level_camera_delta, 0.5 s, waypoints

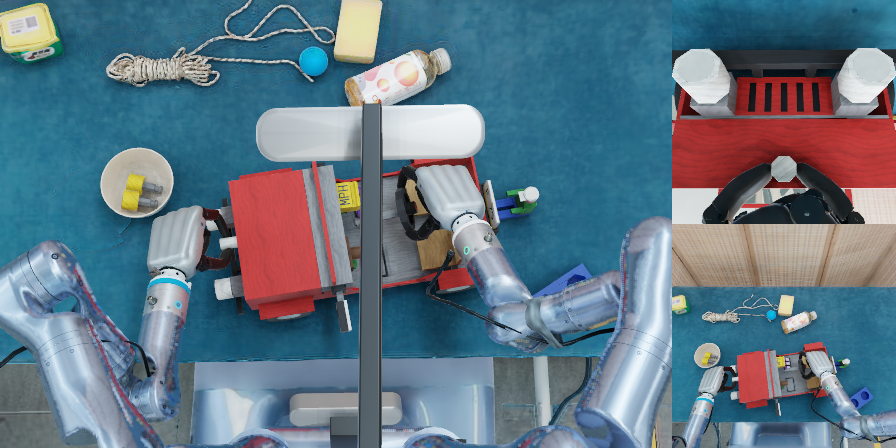R 110 1229 333, -75 65 -13, -17 0 99, 65, tips -38 90 125, -52 139 137, -53 87 95, -55 85 65, -70 83 53. L -163 1224 280, 78 62 13, -16 0 99, 16, tips 19 102 111, 43 111 135, 38 76 82, 48 75 63, 62 70 51. Camera 1346, 0 97 25, 100 0 0

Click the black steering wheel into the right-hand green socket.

R493507523500500500455t500500500 L500500500500500500484t500500500i500500500r500500500l500500500
